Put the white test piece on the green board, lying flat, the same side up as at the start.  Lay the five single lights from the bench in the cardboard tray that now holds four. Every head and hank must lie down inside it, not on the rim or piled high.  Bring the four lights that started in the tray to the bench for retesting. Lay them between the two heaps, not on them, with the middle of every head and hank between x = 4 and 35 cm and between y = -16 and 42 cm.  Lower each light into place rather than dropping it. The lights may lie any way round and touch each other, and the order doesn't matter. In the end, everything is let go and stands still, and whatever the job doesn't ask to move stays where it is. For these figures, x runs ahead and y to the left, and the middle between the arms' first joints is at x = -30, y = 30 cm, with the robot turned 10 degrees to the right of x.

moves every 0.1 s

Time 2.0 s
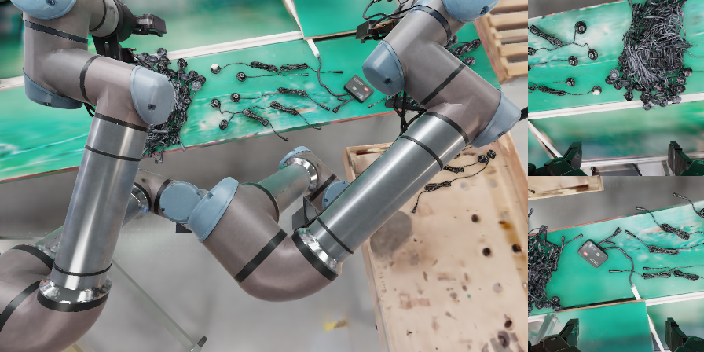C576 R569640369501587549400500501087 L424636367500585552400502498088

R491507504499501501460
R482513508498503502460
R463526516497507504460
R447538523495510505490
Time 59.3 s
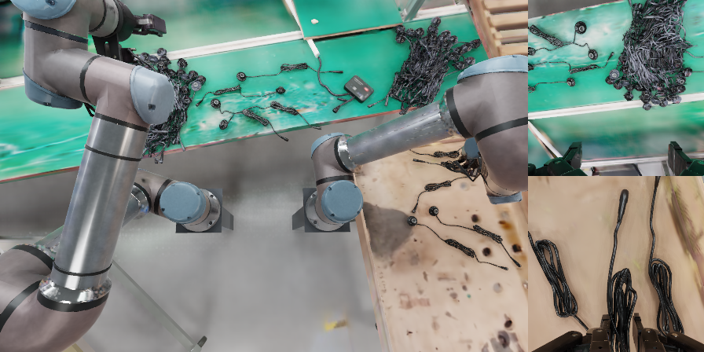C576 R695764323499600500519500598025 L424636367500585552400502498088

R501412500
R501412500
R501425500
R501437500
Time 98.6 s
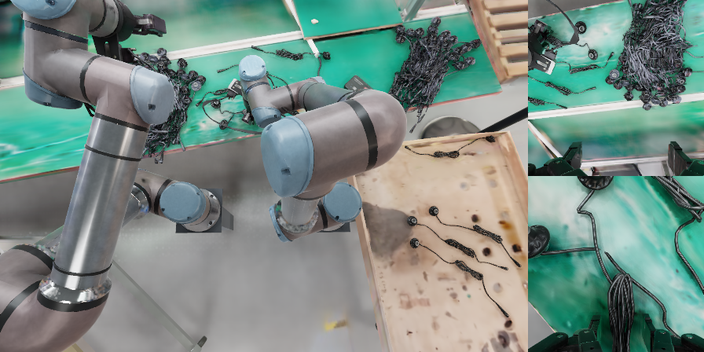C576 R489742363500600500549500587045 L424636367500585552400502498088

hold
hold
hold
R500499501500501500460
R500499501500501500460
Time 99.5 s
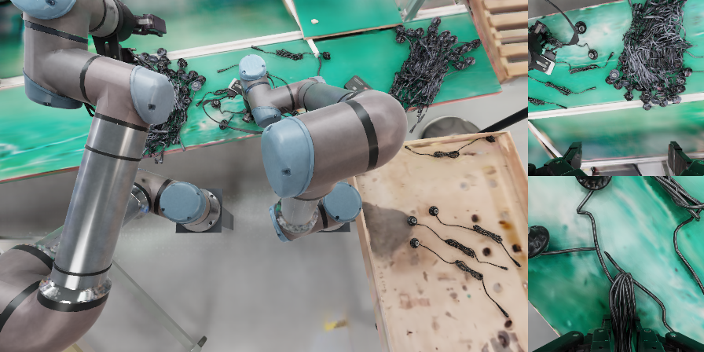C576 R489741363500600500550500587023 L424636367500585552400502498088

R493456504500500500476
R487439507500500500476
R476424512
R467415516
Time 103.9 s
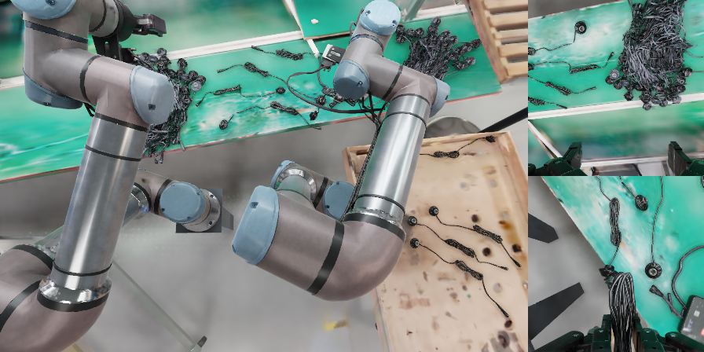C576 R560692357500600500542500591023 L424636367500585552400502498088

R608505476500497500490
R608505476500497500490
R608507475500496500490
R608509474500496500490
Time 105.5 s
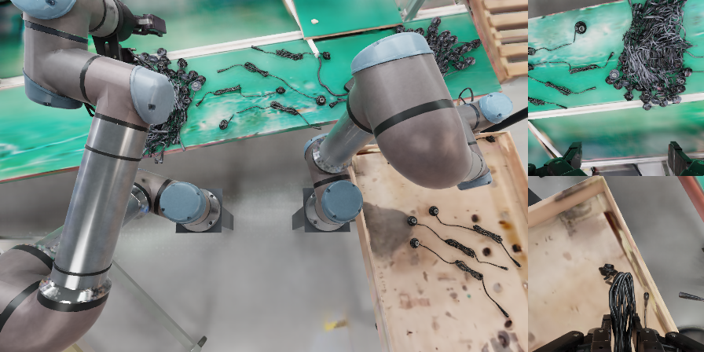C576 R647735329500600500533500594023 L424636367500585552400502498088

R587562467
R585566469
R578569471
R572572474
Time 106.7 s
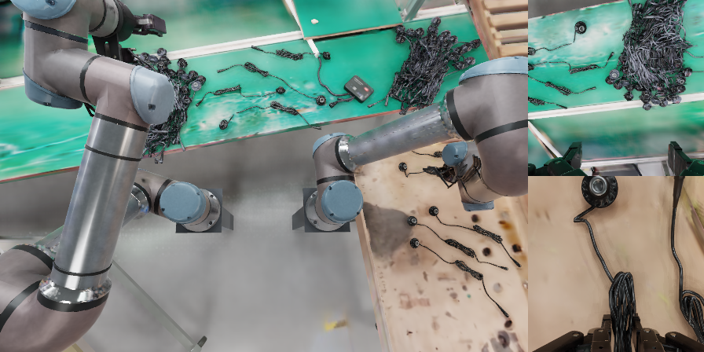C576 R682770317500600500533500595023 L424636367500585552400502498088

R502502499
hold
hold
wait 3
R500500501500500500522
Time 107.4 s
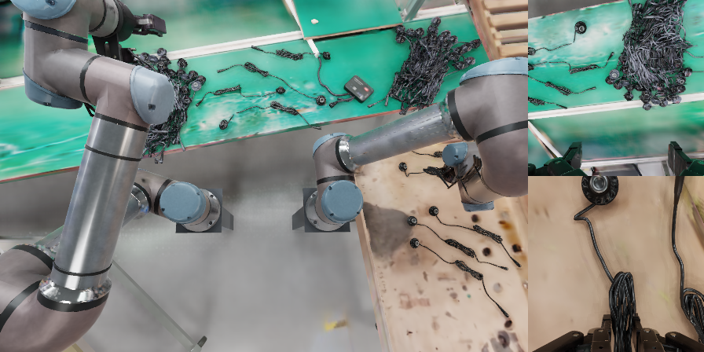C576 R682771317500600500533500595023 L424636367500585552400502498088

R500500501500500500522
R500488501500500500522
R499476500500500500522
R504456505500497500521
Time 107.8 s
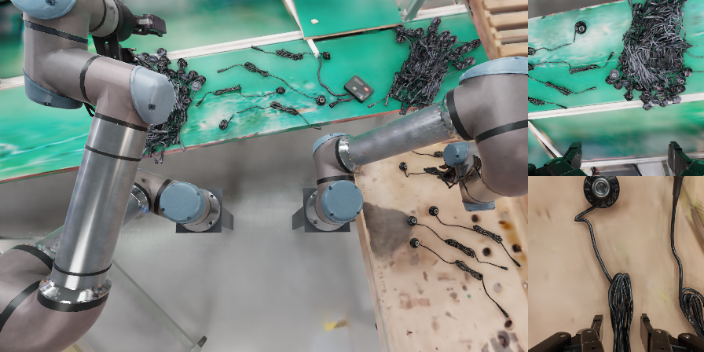C576 R682770317500600500533500595041 L424636367500585552400502498088

R510440509500493500500
R528442524500486500500
R545449537500479500500
R559462549500475500500
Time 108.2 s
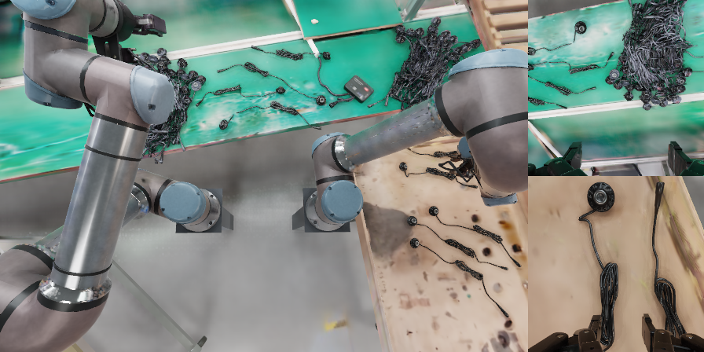C576 R688756321500600500523500597045 L424636367500585552400502498088

R568473557500472500500
R562483553500476500500
R554489547500481500500
R537493533500487500500
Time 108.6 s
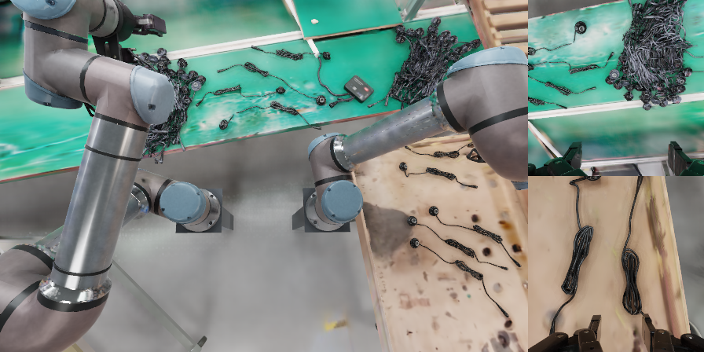C576 R703750334500600500503500600045 L424636367500585552400502498088

R522496521500492500500
R512498512500496500500
R505499506
R502500503
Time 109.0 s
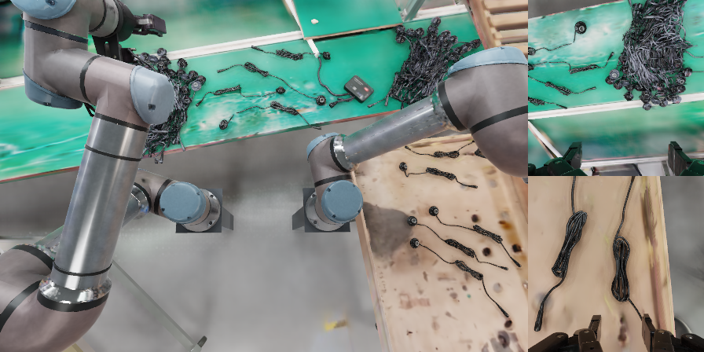C576 R707750338500600500498500600045 L424636367500585552400502498088

hold
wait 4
R490509500
R481518500
R464534500501499501500
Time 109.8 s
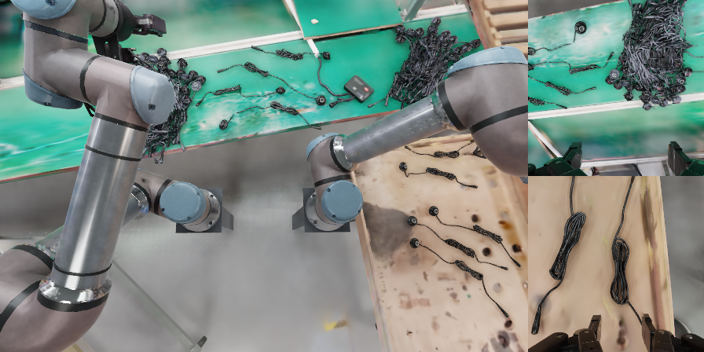C576 R705752338500600500498500600045 L424636367500585552400502498088

R451547500
R454553500
R461556500
R474552500
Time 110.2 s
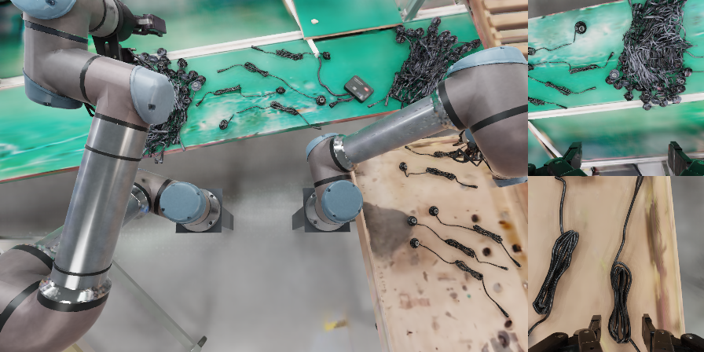C576 R696762338499600500497500600045 L424636367500585552400502498088

R485547500
R492533500
R496522500
R498512500
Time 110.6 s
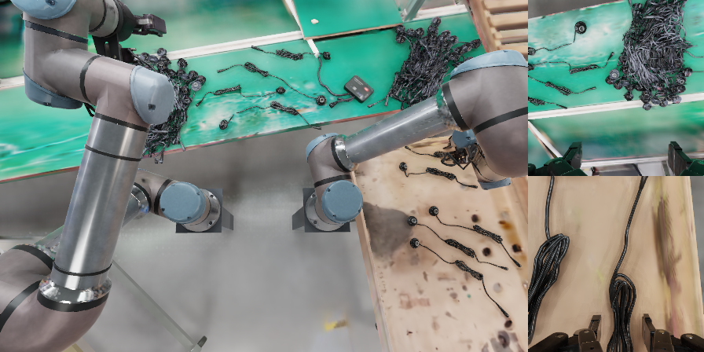C576 R693772338499600500497500600045 L424636367500585552400502498088

R499506500
R499503500
hold
hold
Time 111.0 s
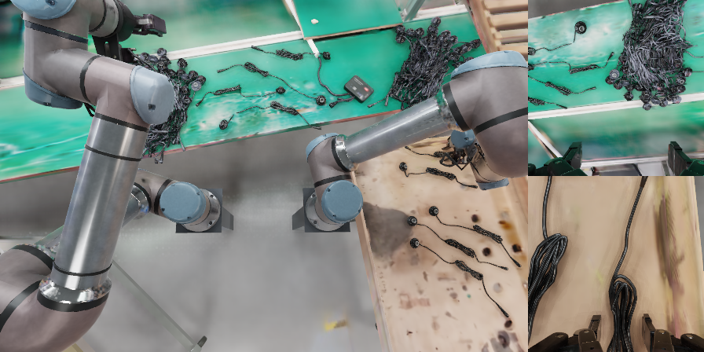C576 R692773338499600500497500600045 L424636367500585552400502498088

hold
hold
hold
R500499500500500500460
R500499500500500500460
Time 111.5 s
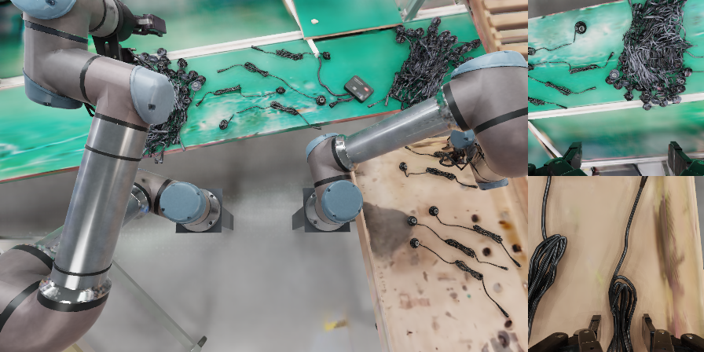C576 R692774338499600501497499600045 L424636367500585552400502498088

R500499500500500500460
hold
R500489500500500500465
R500479500500500500473
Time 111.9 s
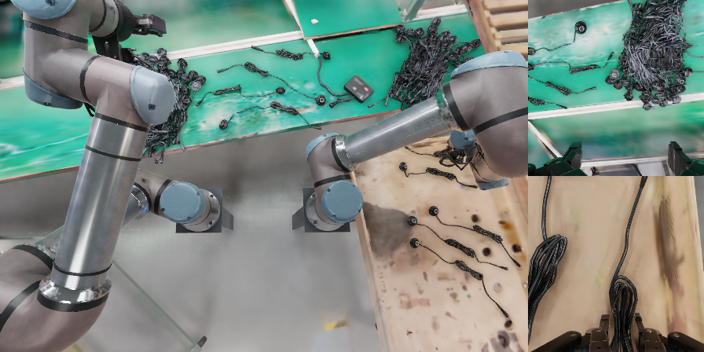C576 R692773338499600501497499600027 L424636367500585552400502498088

R501458500500500499473
R501441500500500499473
R500424500
R500413500
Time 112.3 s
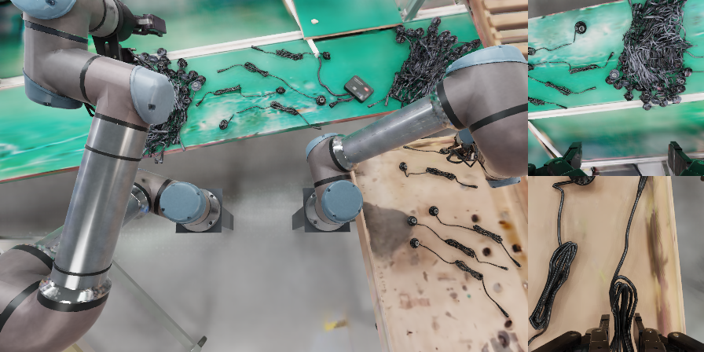C576 R692761338499600501497499600027 L424636367500585552400502498088

R501405500
R501401500
R500403500
R500406500
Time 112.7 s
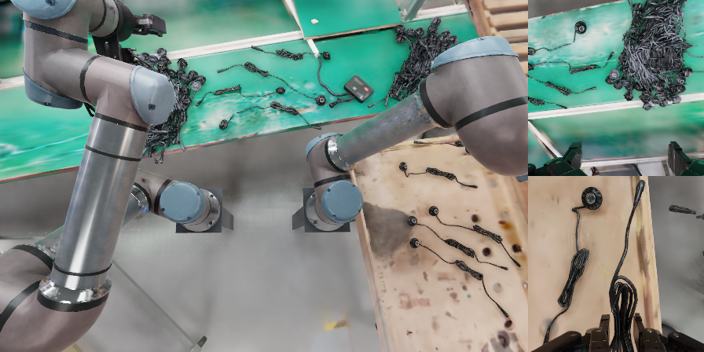C576 R692738338500600501497499600027 L424636367500585552400502498088

R500420500
R500434500
R500454500
R500471500
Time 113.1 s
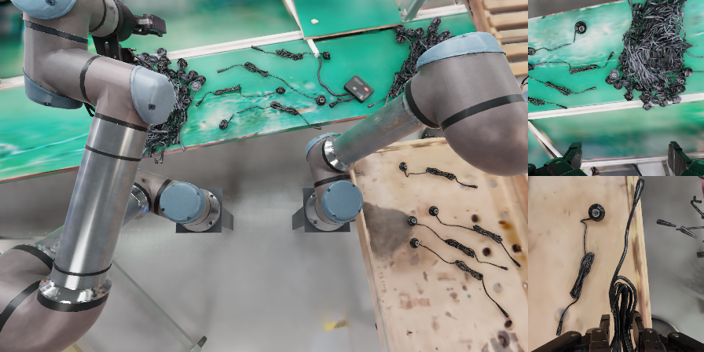C576 R692722338500600501497499600027 L424636367500585552400502498088

R501484500
R501491500
R501495500
R501497500
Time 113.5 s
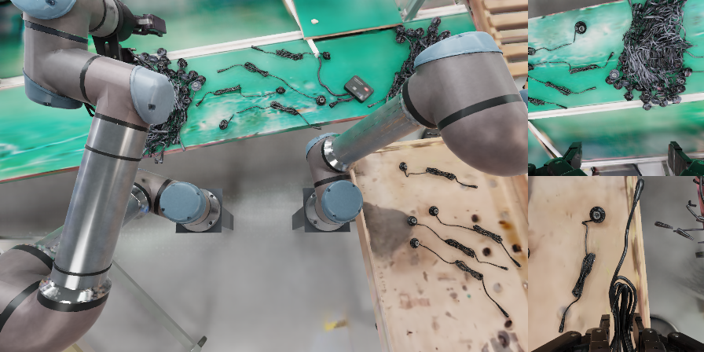C576 R692719338500600501497499600027 L424636367500585552400502498088

hold
hold
hold
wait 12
R488496501
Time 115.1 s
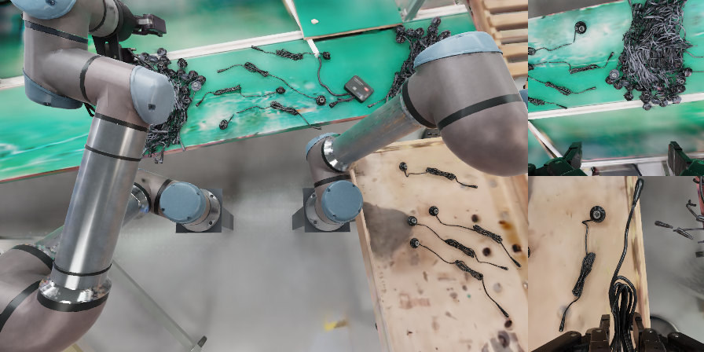C576 R692719338500600501497499600027 L424636367500585552400502498088

R477492502
R453483503
R434474505499501500490
R416468506
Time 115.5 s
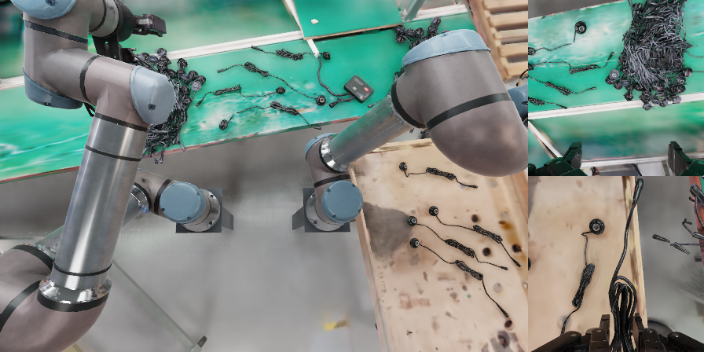C576 R683716339500600500497500600027 L424636367500585552400502498088

R405464506499502500490
R398462506500503500490
R395461506500503499490
R393461506500503499490
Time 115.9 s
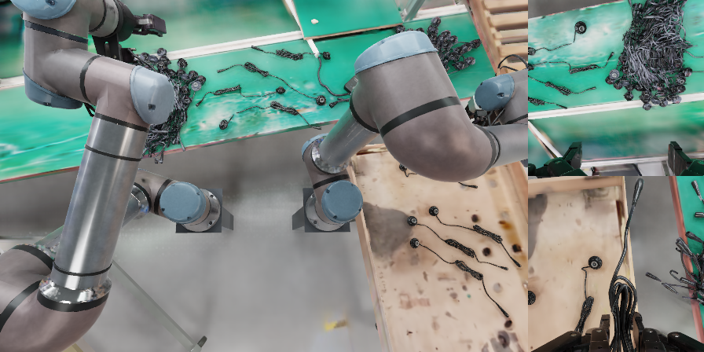C576 R659706340500600500499500600027 L424636367500585552400502498088

R392461507500503499490
R392461508500503500490
R391462508500503500490
R391464512500504500490
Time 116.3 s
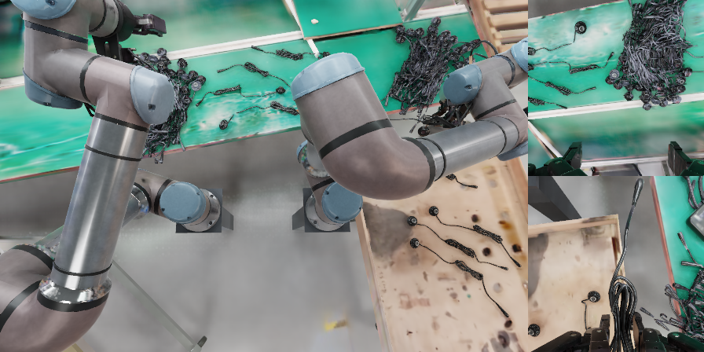C576 R633697342500600500502500600027 L424636367500585552400502498088

R391467517500504500490
R392471525500504500490
R393475531500504500490
R396480540500504500490
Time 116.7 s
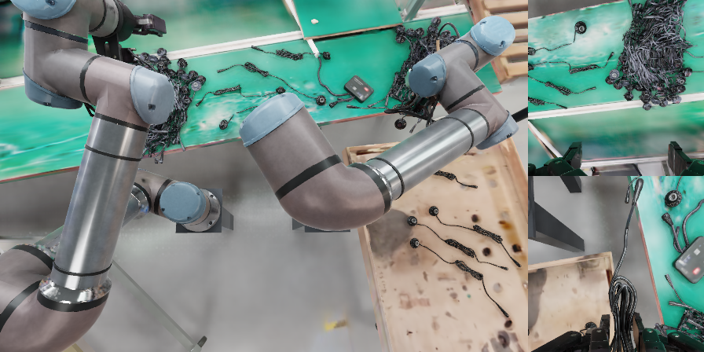C576 R607690348500600500505500600027 L424636367500585552400502498088

R398485547500503500490
R402491556500503500490
R406494564500503500490
R410499570500503500490
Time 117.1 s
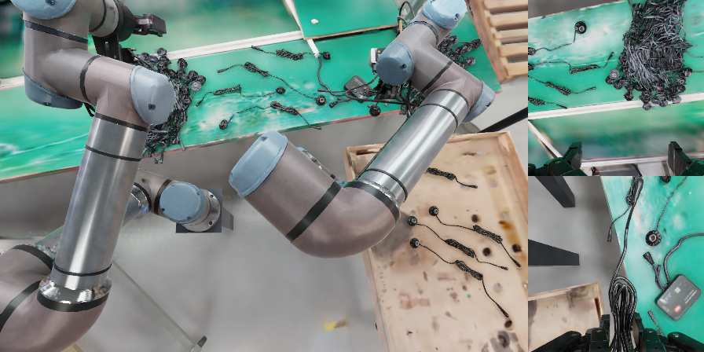C576 R584687360500600499507501600027 L424636367500585552400502498088

R413503575500504500490
R415506577500504500490
R415509578500503500490
R412514573501503500490
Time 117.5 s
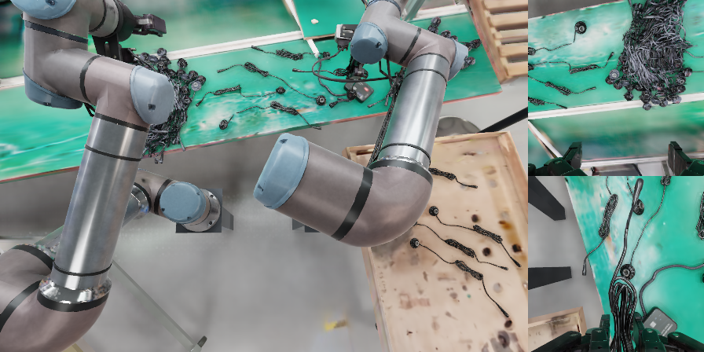C576 R563689378499600499510501599027 L424636367500585552400502498088

R409519568
R404527557501503500490
R401534548
R399541536
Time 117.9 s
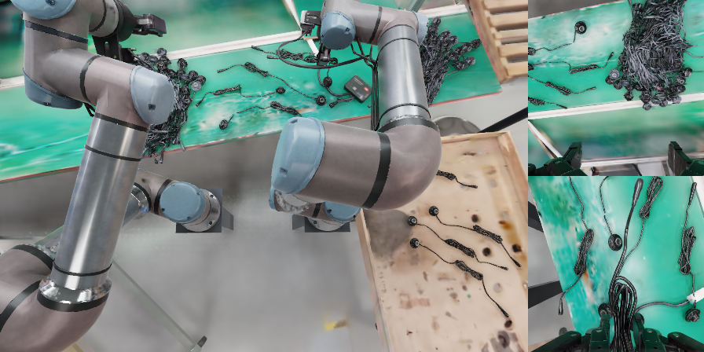C576 R544694391499600499512501599027 L424636367500585552400502498088

R398546528
R400552521
R401556517
R405562515
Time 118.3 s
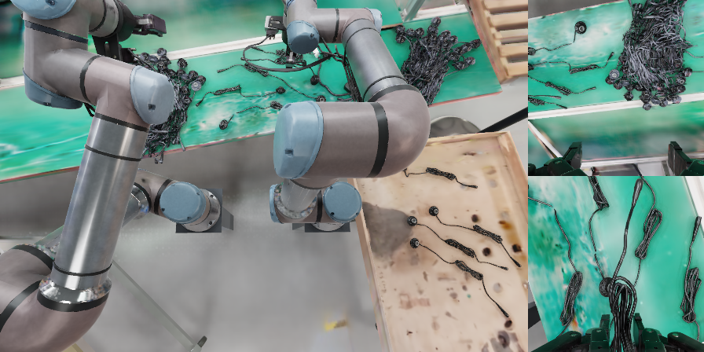C576 R517707398500600499513501599027 L424636367500585552400502498088

R407566514
R415571513
R421574512
R437568509
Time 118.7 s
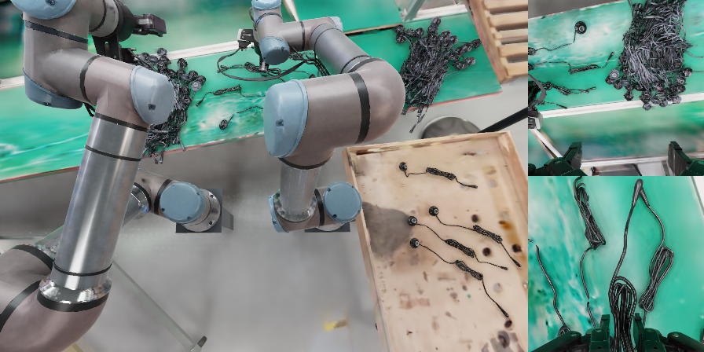C576 R496724401500600499513501599027 L424636367500585552400502498088

R452562507
R466552505
R476544504
R485530503
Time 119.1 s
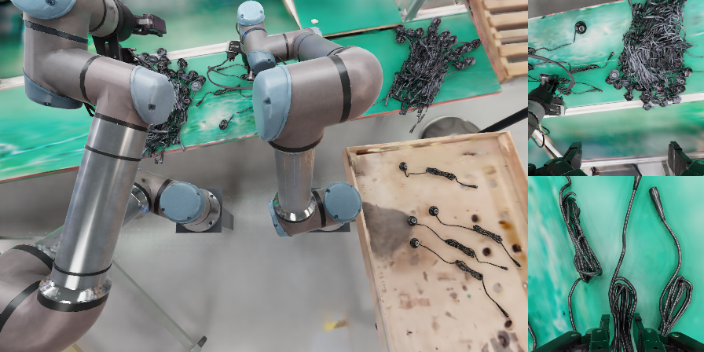C576 R487736402500600499513501599027 L424636367500585552400502498088

R491519502
R495510501
R497505501
R499502501
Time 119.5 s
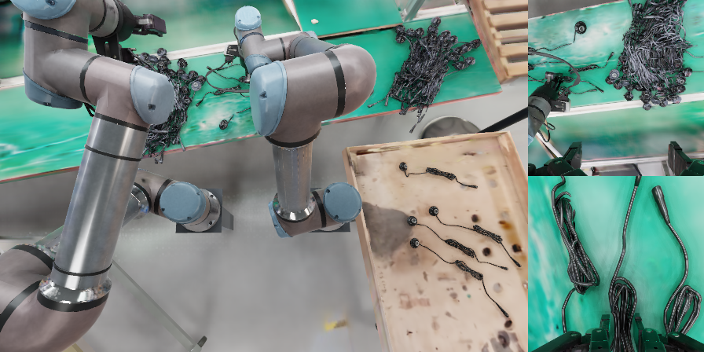C576 R484741403499600500513500599027 L424636367500585552400502498088

hold
hold
R501498500
R501498500
